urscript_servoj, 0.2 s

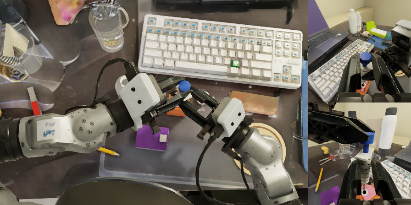R joints -6 -32 21 -10 32 -9 34, 260 -29 145, 50 86 3, 87 -50 -1, 18. L joints -49 66 -61 -42 -64 9 22, 257 -26 192, 57 -80 -19, -81 -58 0, 19. Camera 100 0 729, 23 3 -97, 14 -99 0
servoj([-0.1107, -0.5634, 0.3721, -0.1813, 0.5498, -0.1581, 0.6019]) # right
rq_move(198) # right
servoj([-0.8509, 1.1494, -1.0723, -0.7287, -1.1207, 0.1533, 0.3914]) # left
rq_move(195) # left

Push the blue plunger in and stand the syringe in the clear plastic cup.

servoj([-0.1084, -0.5648, 0.3665, -0.1934, 0.5513, -0.1526, 0.5979]) # right
rq_move(255) # right
servoj([-0.8504, 1.1494, -1.0714, -0.7281, -1.1250, 0.1514, 0.3891]) # left
rq_move(255) # left
